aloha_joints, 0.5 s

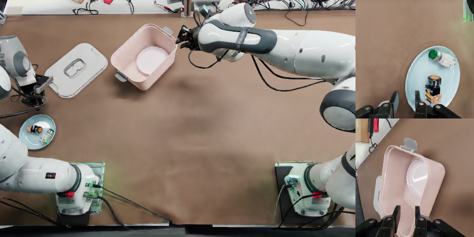R joints 39 27 5 -99 49 160 21, 572 41 253, 24 65 -72, -25 -68 -69, 24. L joints -2 17 27 -131 8 123 116, 347 749 79, -48 8 -87, -87 11 49, 26. Camera -46 37 1051, 32 2 -95, 0 -100 -2
[-0.030, 0.304, 0.464, -2.292, 0.140, 2.151, 2.026, 0.30, 0.680, 0.467, 0.089, -1.727, 0.852, 2.791, 0.369, 0.28]

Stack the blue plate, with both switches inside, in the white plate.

[-0.018, 0.321, 0.452, -2.305, 0.137, 2.201, 2.070, 0.31, 0.681, 0.464, 0.088, -1.730, 0.851, 2.790, 0.371, 0.28]
